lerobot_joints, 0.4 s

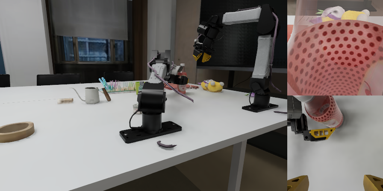R joints 10 89 94 -70 -3 17, 349 -239 243, 41 13 -90, -7 -98 -17, 55. L joints -37 159 134 5 49 14, 470 -206 95, 3 -97 -22, -100 -3 1, 89. Camera -404 538 219, 88 -43 -21, -44 -90 0
{"right_j1.pos": 9.6, "right_j2.pos": 89.1, "right_j3.pos": 94.5, "right_j4.pos": -70.5, "right_j5.pos": -3.0, "right_j6.pos": 16.5, "right_grip.pos": 59, "left_j1.pos": -37.3, "left_j2.pos": 159.4, "left_j3.pos": 134.5, "left_j4.pos": 5.3, "left_j5.pos": 49.3, "left_j6.pos": 14.2, "left_grip.pos": 95}

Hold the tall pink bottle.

{"right_j1.pos": 9.6, "right_j2.pos": 89.1, "right_j3.pos": 94.5, "right_j4.pos": -70.5, "right_j5.pos": -3.0, "right_j6.pos": 16.5, "right_grip.pos": 59, "left_j1.pos": -33.3, "left_j2.pos": 147.4, "left_j3.pos": 117.2, "left_j4.pos": 6.3, "left_j5.pos": 53.0, "left_j6.pos": 17.6, "left_grip.pos": 95}
